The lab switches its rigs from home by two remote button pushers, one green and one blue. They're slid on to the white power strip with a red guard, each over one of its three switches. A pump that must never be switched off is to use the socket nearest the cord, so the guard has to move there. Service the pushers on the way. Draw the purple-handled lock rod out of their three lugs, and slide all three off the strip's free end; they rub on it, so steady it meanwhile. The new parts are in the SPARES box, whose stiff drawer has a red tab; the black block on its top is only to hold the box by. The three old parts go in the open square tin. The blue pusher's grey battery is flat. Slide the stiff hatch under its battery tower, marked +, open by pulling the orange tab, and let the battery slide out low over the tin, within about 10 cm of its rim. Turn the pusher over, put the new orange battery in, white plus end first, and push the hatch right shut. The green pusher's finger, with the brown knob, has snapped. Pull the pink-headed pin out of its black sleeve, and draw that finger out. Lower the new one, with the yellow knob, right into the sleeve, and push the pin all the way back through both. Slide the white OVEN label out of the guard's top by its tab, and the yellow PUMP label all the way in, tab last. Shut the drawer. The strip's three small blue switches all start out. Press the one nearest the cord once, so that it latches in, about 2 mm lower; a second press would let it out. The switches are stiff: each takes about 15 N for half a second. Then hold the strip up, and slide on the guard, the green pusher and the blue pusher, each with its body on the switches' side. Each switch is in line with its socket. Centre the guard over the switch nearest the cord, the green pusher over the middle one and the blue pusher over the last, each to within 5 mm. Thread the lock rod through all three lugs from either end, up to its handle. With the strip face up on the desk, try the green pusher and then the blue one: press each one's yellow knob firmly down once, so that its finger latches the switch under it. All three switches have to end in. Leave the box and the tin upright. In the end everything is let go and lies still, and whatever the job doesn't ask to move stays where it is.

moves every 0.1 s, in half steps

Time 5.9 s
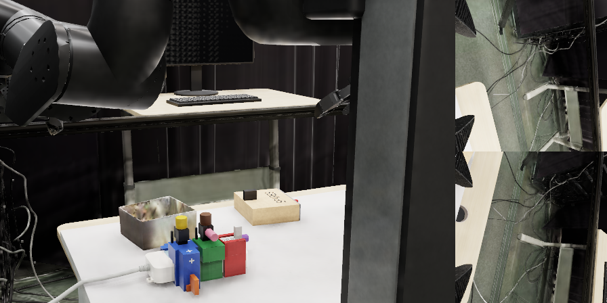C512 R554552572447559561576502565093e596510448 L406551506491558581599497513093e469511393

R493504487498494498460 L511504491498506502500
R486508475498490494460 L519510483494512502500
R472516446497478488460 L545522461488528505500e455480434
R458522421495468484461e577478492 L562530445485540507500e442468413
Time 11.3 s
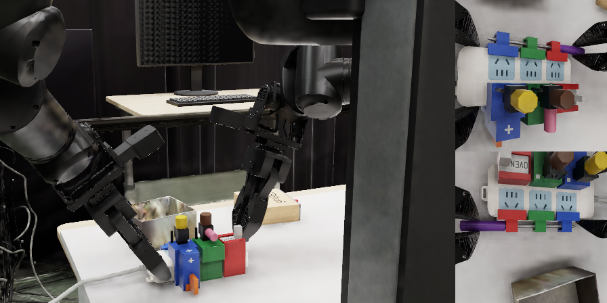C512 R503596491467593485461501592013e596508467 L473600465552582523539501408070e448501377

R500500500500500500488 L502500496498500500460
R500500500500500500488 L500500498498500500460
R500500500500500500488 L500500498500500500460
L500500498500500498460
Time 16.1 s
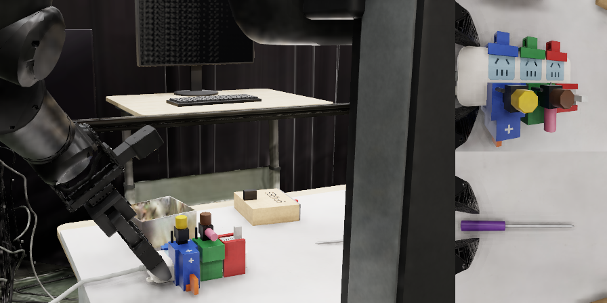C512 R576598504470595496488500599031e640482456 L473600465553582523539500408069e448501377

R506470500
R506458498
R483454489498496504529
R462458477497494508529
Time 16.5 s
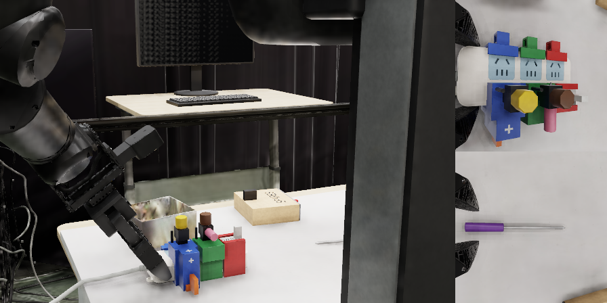C512 R574590502469595495487501599045e643479456 L473600465553582523539500408069e448501377

R424470464497490512522
R401480452495488514508
R380484447493486517500
R376486448495486518500
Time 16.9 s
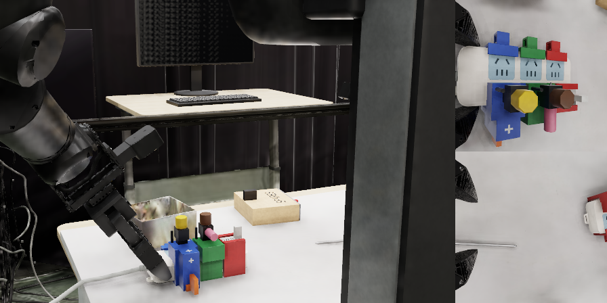C512 R555586493460591489478503598060e639484455 L473600465553582523539500408069e448501377

R376488448495488518500
R374486446494488520500
R376488448494486520500
R378490447495486518500
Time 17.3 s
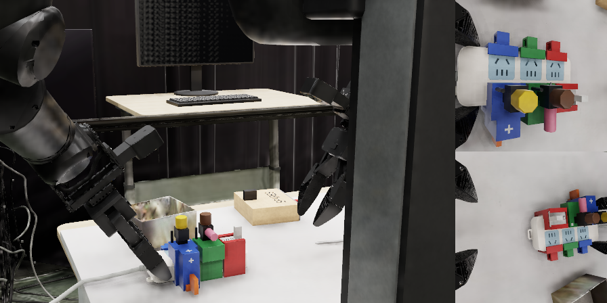C512 R529584482450584481469503595060e630493455 L473600465553582523539500408069e448501377

R382490449497488518500
R384488449497488518500
R409492461497490514500
R428494470497492510500
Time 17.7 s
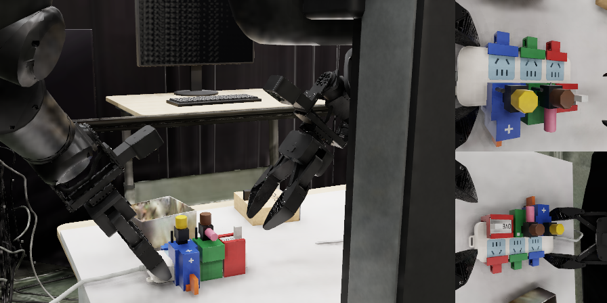C512 R510582473442578476463501593060e620501454 L473600465553582523539500408069e448501377

R463498485
R481498493
R496502500
hold
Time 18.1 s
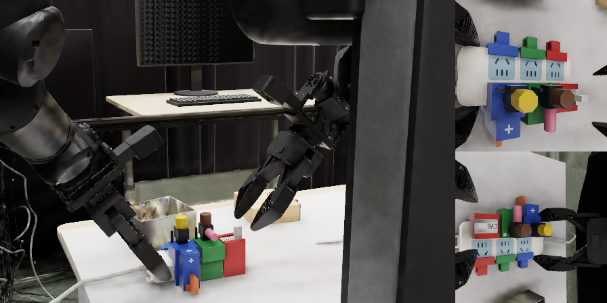C512 R504581471441577475461501592060e616503454 L473600465553582523539500408069e448501377

hold
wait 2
R498504498
R494508498
R486516495
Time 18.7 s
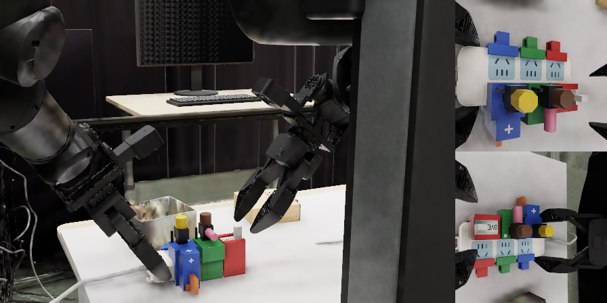C512 R504583471442577474461501592060e615503454 L473600465553582523539500408069e448501377

R481524493502502502500
R479528490
R479530490
R480524494
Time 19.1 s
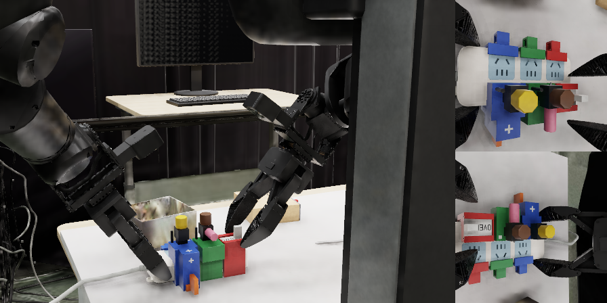C512 R500588469441577475462501592060e611505453 L473600465553582523539500408069e448501377

R484518497
R490512497
R494506500
R496502502500500500460
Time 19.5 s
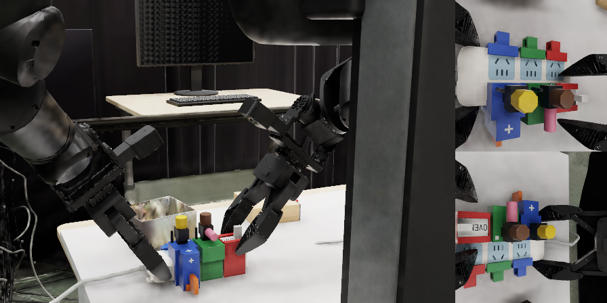C512 R498590468441577475462501592056e609506453 L473600465553582523539500408069e448501377

R498500502500500500460
R498500502500500500460
R500500500500500500464
R500500500500500500463
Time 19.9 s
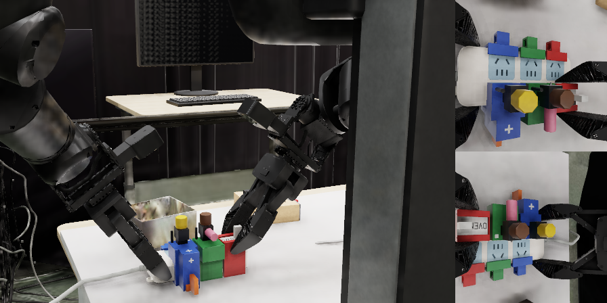C512 R498590468441577475461501592038e609506454 L473600465553582523539500408069e448501377

R500500500500500500463
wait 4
R504500502
R510500503
R521500508
R531500512
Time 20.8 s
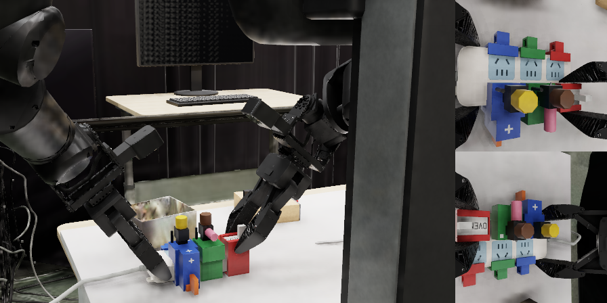C512 R500590469441577475461500592038e611505454 L473600465553582523539500408069e448501377

R541500517
R547500520
R549498520
R547496518
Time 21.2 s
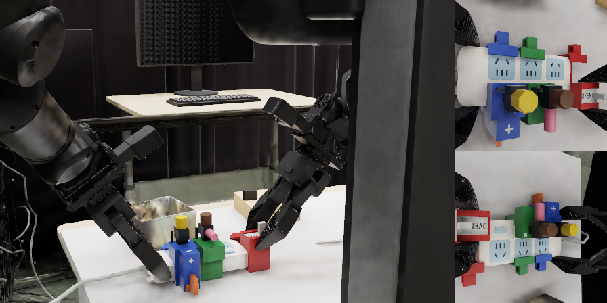C512 R509590473441577475461500592038e618502455 L473600465553582523539500408069e448501377

R557492510500496500490
R572490505500492500490
R594492497500486500490
R609492490500482500490
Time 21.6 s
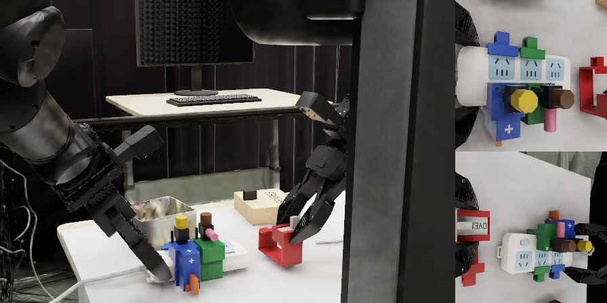C512 R525588473443576470454500589038e628495457 L473600465553582523539500408069e448501377

R605500488500484498490
R591504489500486498490
R559510492500490498490
R534516499
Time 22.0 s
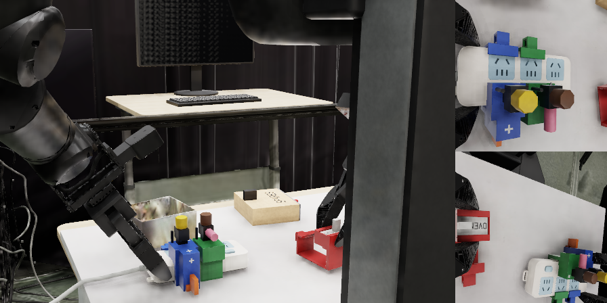C512 R540589472446577466446500584038e636487460 L473600465553582523539500408069e448501377

R512510499
R506508498
R500504498500500500523
R500502500500500502523
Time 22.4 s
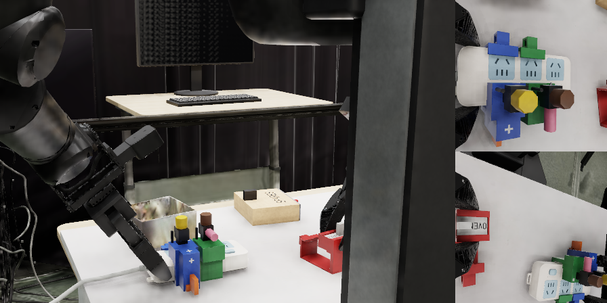C512 R542590471446577465446500584044e636487460 L473600465553582523539500408069e448501377

R498500500500500502521
R500500502500500500510
hold
hold
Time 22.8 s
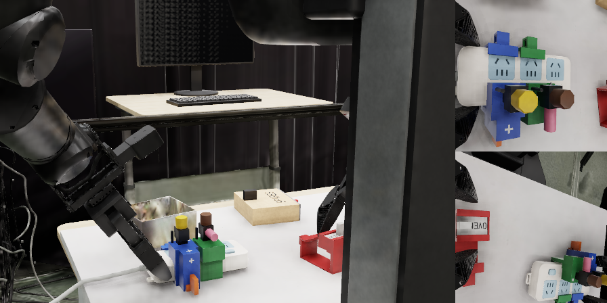C512 R542590471446577465446500584060e636487460 L473600465553582523539500408069e448501377

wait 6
R504494502
R508488507
R515476511
R519468513
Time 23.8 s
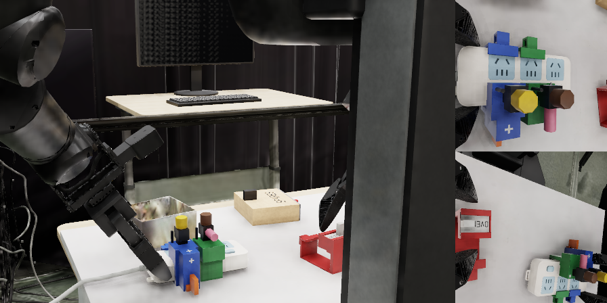C512 R543587473446577465446500584060e637486461 L473600465553582523539500408069e448501377

R495468508500504500511
R470472502500506498511
R423480488500508500508
R391488482500510502500
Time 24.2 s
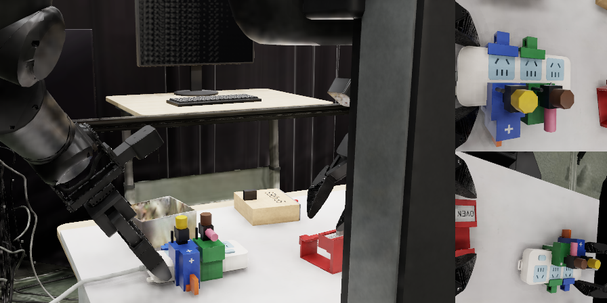C512 R534583473446578468451501587070e635488459 L473600465553582523539500408069e448501377

R370490474500510504500
R365494476500510502500
R368494474500510504500
R374492474500510504500
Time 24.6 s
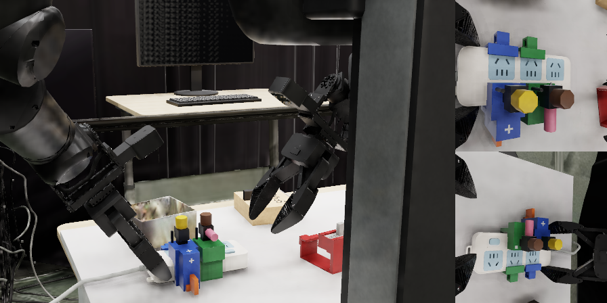C512 R508582468443577473458501591070e620500454 L473600465553582523539500408069e448501377

R405498483500508502500
R427498486500506502500
R464502495
R484500497
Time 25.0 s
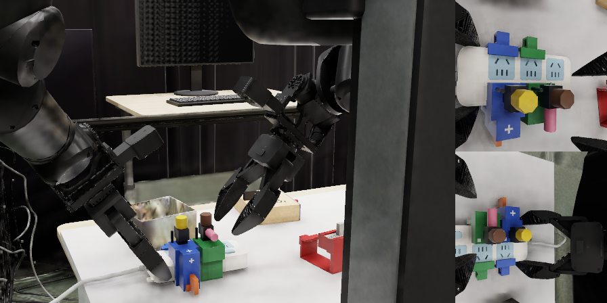C512 R496581466441576474461501592070e610506452 L473600465553582523539500408069e448501377

R498504504
hold
hold
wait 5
R498504498
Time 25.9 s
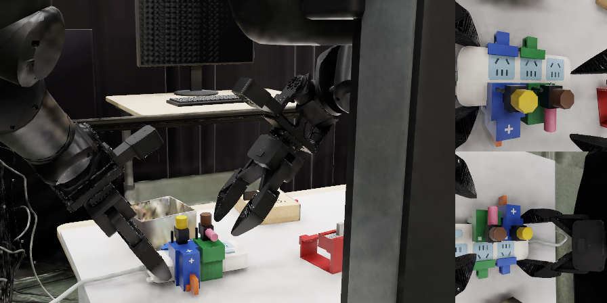C512 R496582466441577475461501592070e609506452 L473600465553582523539500408069e448501377

R494508498
R488516493
R483522493
R479528490
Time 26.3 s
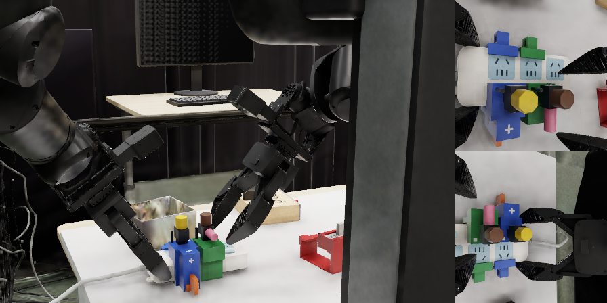C512 R493586465441577475461501592070e606507452 L473600465553582523539500408069e448501377

R479528490
R483524491
R486518493
R492512497
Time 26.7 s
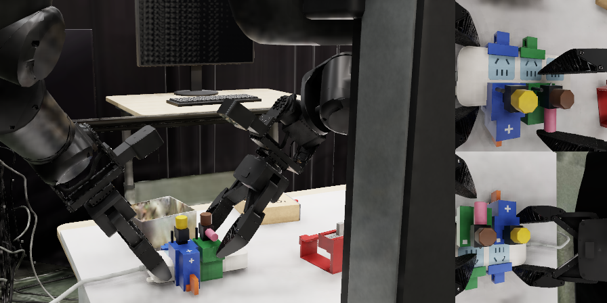C512 R490590463441577475461501592070e602508451 L473600465553582523539500408069e448501377

R494506500
R498502500500500500460
R498500500500500500460
R500500500502500500460
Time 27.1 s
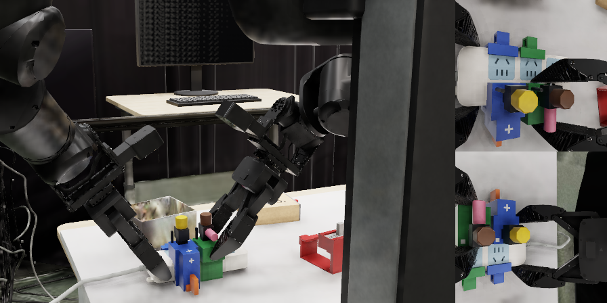C512 R489591463441577475461501592048e602508451 L473600465553582523539500408069e448501377

R500500500500500500460
R500500500500500500460
R500500500500500500460
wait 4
R506500500
R510500503
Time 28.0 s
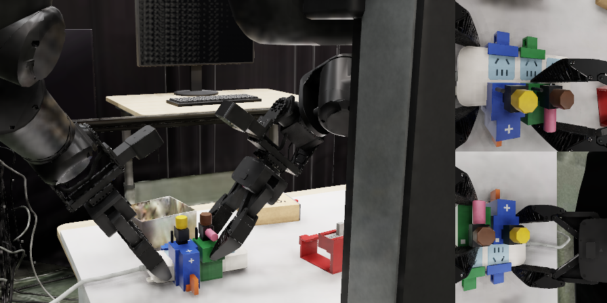C512 R489591463441577475461500592048e602508452 L473600465553582523539500408069e448501377

R523500510
R533500513
R541500517
R547500520
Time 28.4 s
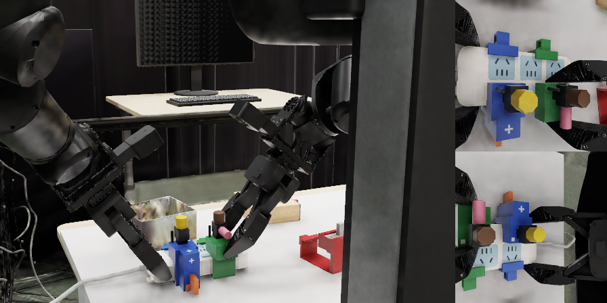C512 R496591466441577475461500592048e607507452 L473600465553582523539500408069e448501377

R549500520
R549500520
R549500520
R549500520
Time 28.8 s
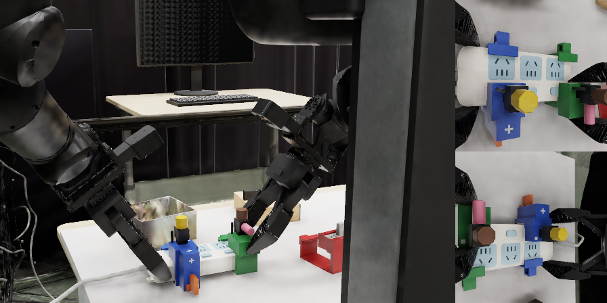C512 R505591470441577475461500592048e614504453 L473600465553582523539500408069e448501377

R549498520
R547496520
R540486523500510496490
R534476529500520494490
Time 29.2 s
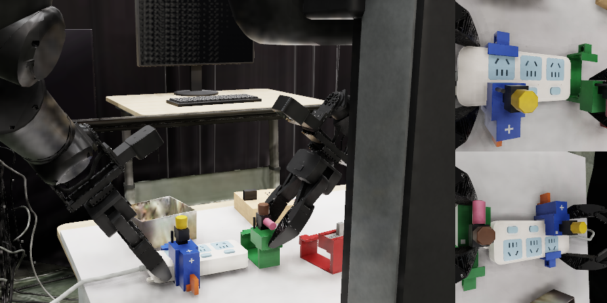C512 R514589475442578478466501594048e620501453 L473600465553582523539500408069e448501377

R523462538501536492490
R518454548501550488490
R508452553501558490490
R506458559501562492490
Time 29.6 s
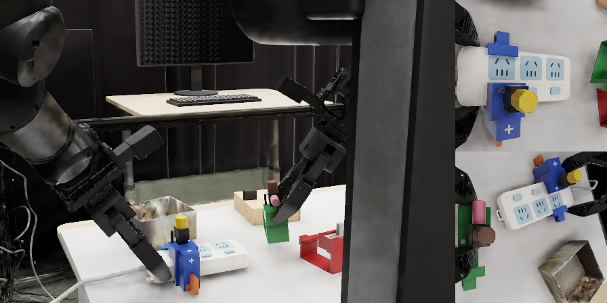C512 R518582486445584500503502600048e619500442 L473600465553582523539500408069e448501377

R511472567502564494490
R513482571504564498490
R525496564504566502490
R536504559504566504490
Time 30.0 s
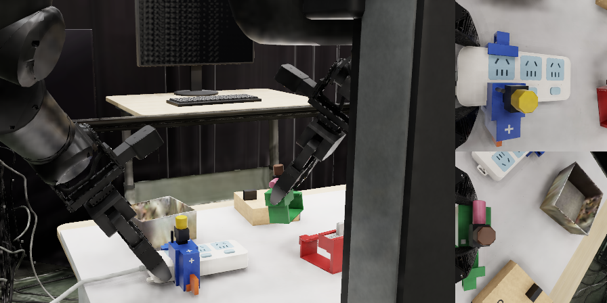C512 R522579501453584528549498587048e606502426 L473600465553582523539500408069e448501377

R551520544504566506490e452484422
R557530538507564509490e459476427
R558540524505556508490
R551544516505548508490
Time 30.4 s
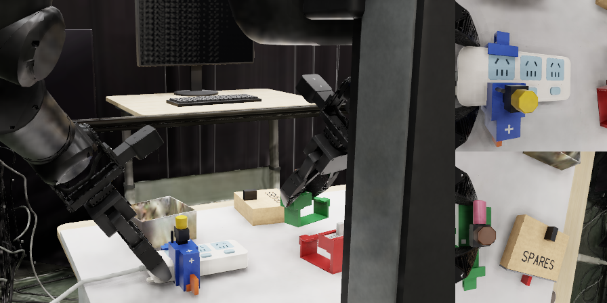C512 R530584509463579549579498562048e598499413 L473600465553582523539500408069e448501377

R537538509504532506490e510494495
R526534502502518504490
R512520503502508500490
R506514496e525504518
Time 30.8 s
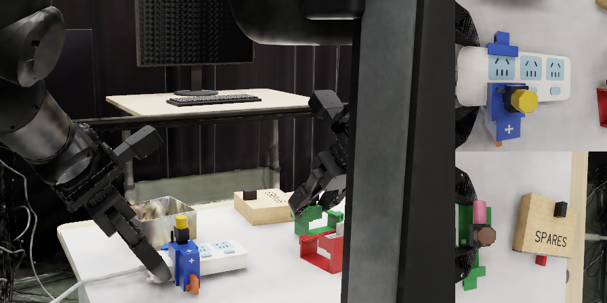C512 R536590510470577556588500547048e599499413 L473600465553582523539500408069e448501377

R500504500500500500523e529504520
R500498502500496500523
R498498502500498500521
R498498502500500500510
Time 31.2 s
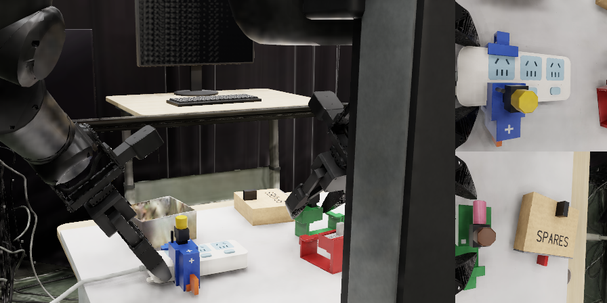C512 R536591511470577556588499548069e602499415 L473600465553582523539500408069e448501377

hold
hold
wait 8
R502494494
R505488490
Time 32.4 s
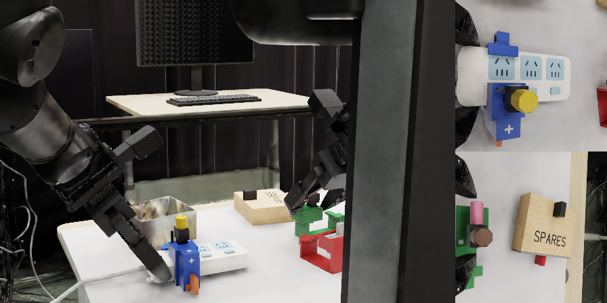C512 R536590511470577557588500548070e602499415 L473600465553582523539500408069e448501377

R510474479500498500500e544484501
R514462471498496500500e562478505
R502440474496482496512
R488422479494474494512
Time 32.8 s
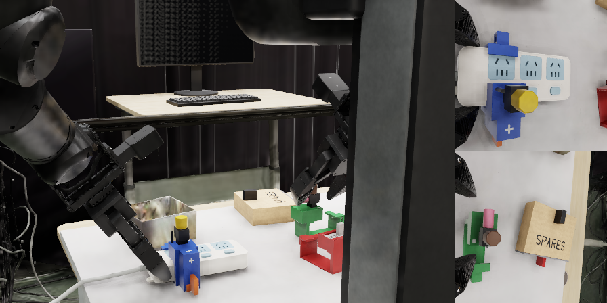C512 R537580505468579552584499554075e611496418 L473600465553582523539500408069e448501377

R454416501494460494510
R427424514494450494500e521542624
R404442523498444496500e500548654
R395466512498440496500
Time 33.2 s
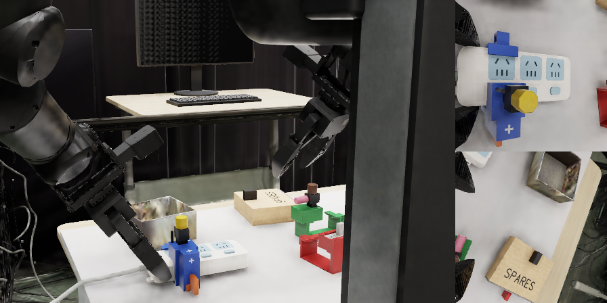C512 R523569505456584533559499581082e615502439 L473600465553582523539500408069e448501377

R400494476496440498500
R409510451498440498500
R426528414498440500500
R433534399498438504500
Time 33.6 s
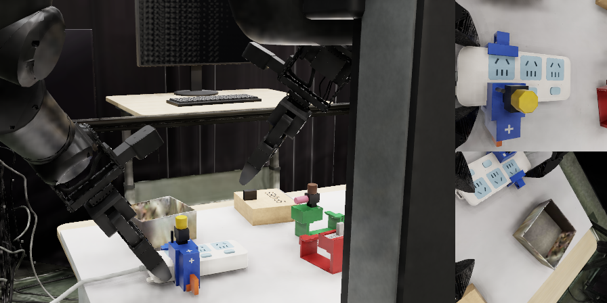C512 R504571492446584510520501598082e612503463 L473600465553582523539500408069e448501377

R442544387498438506500
R442544391499440508500
R450542396499444508500
R453540404501448510500
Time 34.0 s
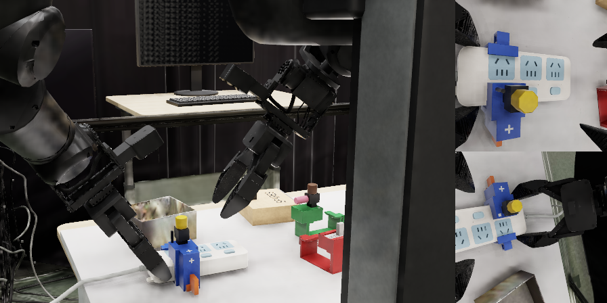C512 R492577472441580488482502598082e609502474 L473600465553582523539500408069e448501377

R465532427501460508500
R478526446500472506500
R490516475500486502500
R499510492
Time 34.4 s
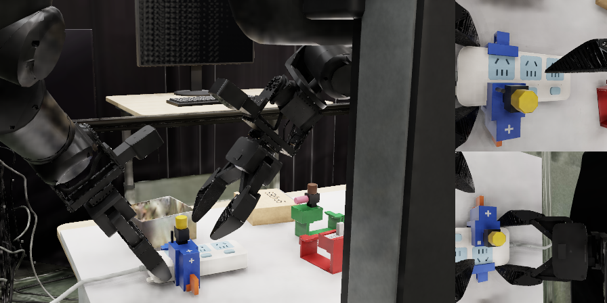C512 R486582460441577475462500592082e604502478 L473600465553582523539500408069e448501377

hold
hold
R504502500
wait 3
R498506500
R496510498
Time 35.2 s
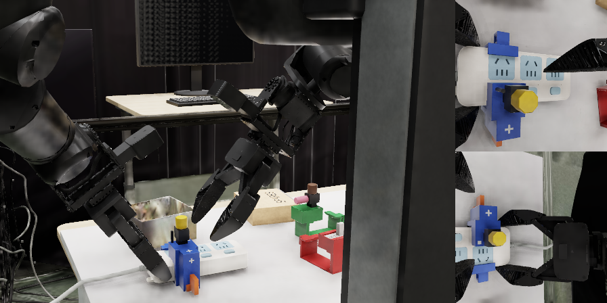C512 R486583461441577475462500592082e603503478 L473600465553582523539500408069e448501377

R488518493
R483524491
R479528490
R477530492
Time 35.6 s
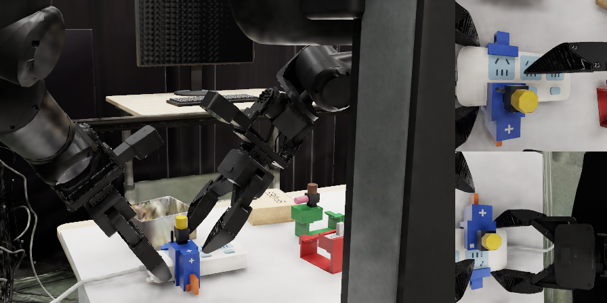C512 R483587459441577475461501592082e599504476 L473600465553582523539500408069e448501377

R481524493
R486520495
R492512497
R494508500
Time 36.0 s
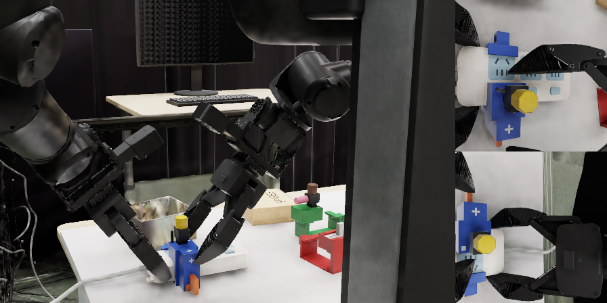C512 R480591457441577475461501592082e596505475 L473600465553582523539500408069e448501377

R496502502500500502460
R498500502500500502460
R500502502500500500460
R502502500500500498460
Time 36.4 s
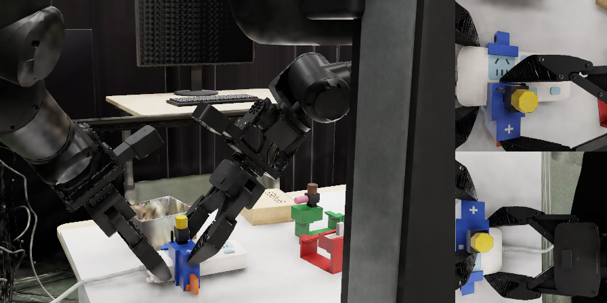C512 R480590458441576475461500592060e596506475 L473600465553582523539500408069e448501377

R502502500500500498460
R502502500500500500460
hold
hold
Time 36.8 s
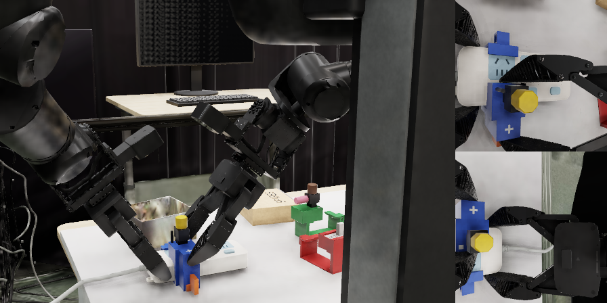C512 R480590458441577475461500592060e596505475 L473600465553582523539500408069e448501377

hold
hold
R506502502
R512502505
R523502510
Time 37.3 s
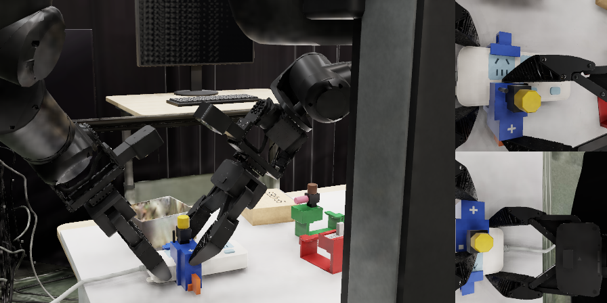C512 R481590458441576475461500592060e597505476 L473600465553582523539500408069e448501377

R533502513
R541502517
R545502519
R549502520
